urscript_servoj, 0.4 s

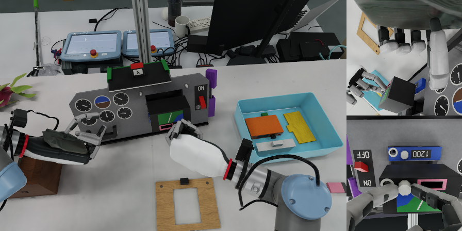R joints 26 -71 110 -182 -80 147, 570 -92 163, 92 15 -36, -16 99 1, 17, tips -8 90 233, -5 129 225, -24 81 150, -42 83 144, -64 89 139. L joints -49 -121 -105 37 135 266, 587 162 178, 75 -65 -14, -39 -26 -88, 31, tips 5 88 231, 2 141 223, 19 91 151, 38 92 152, 53 88 141. Camera 216 -44 794, 53 -4 -85, -6 -100 1
servoj([0.4600, -1.2452, 1.9156, -3.1841, -1.3942, 2.5628]) # right
rq_move(211) # right
set_thumb([-0.008, 0.090, 0.233]) # right
set_index([-0.005, 0.129, 0.225]) # right
set_middle([-0.024, 0.081, 0.150]) # right
set_ring([-0.042, 0.083, 0.144]) # right
set_little([-0.064, 0.089, 0.139]) # right
servoj([-0.8494, -2.1118, -1.8364, 0.6495, 2.3602, 4.6375]) # left
rq_move(171) # left
set_thumb([0.005, 0.088, 0.231]) # left
set_index([0.002, 0.141, 0.223]) # left
set_middle([0.019, 0.091, 0.151]) # left
set_ring([0.038, 0.092, 0.152]) # left
set_little([0.053, 0.088, 0.141]) # left

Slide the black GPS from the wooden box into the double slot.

servoj([0.4804, -1.2285, 1.8602, -3.1310, -1.4103, 2.5621]) # right
rq_move(255) # right
rq_move(148) # left
set_index([0.002, 0.140, 0.223]) # left
set_middle([0.018, 0.091, 0.151]) # left
